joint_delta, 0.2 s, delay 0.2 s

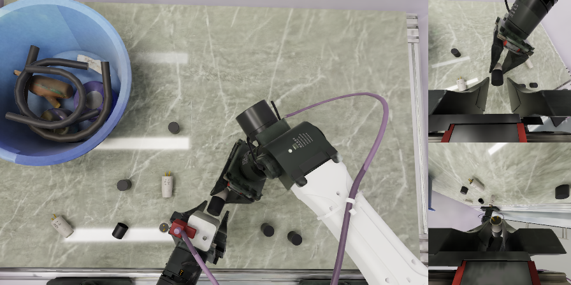R joints 33 118 101 -73 -29 63, 258 -3 140, -27 42 -87, -53 -82 -23, 26. L joints -65 72 42 0 -33 -32, 225 12 163, 80 -41 -43, -35 -91 22, 46. Camera 307 29 701, 10 -3 -99, 2 -100 3

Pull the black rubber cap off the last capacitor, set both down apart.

R500505506495502496474 L523493476543543524454
